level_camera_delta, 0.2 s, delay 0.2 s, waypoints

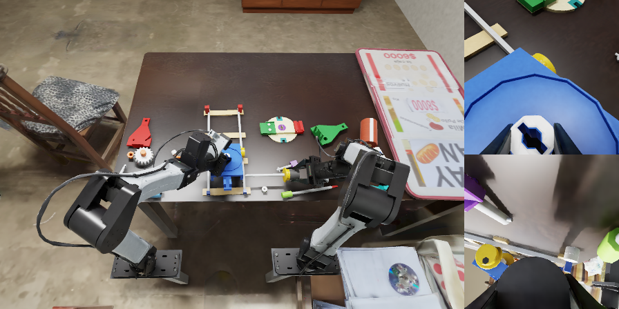R 236 779 381, -72 67 18, 4 30 -95, 40. L -12 752 434, 57 63 53, 75 -14 -65, 28. Camera 843, 1 86 51, 100 -2 0

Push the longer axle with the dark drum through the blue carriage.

R500500500501500500460 L499512495501500498472
